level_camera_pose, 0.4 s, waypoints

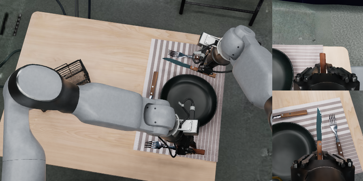R 229 1208 499, -21 97 12, 36 -4 93, 12. L 197 1202 201, 47 87 -17, -17 -10 -98, 15. Camera 1285, 0 95 33, 100 0 0
R557802375479597512536496593012 L549801300547587483483490402015

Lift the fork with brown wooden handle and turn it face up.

R552800344478597509527497596000 L537791303564568464500453412000
